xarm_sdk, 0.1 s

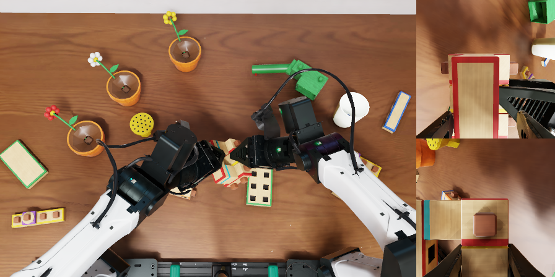R 261 -40 129, 11 71 -69, 13 -70 -70, 31. L 242 20 163, 40 -58 -71, 31 -64 70, 47. Camera 24 31 901, 34 0 -94, 0 -100 0
right.set_servo_cartesian([260.8, -40.0, 128.9, -134.5, -9.9, 0.9])
right.set_gripper_position(295)
left.set_servo_cartesian([242.3, 20.4, 163.2, 135.2, -4.2, 30.1])
left.set_gripper_position(442)

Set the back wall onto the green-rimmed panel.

right.set_servo_cartesian([246.6, -52.7, 128.3, -143.6, -20.1, 15.2])
right.set_gripper_position(0)
left.set_servo_cartesian([240.7, 27.1, 179.6, 134.1, -5.2, 30.1])
left.set_gripper_position(447)
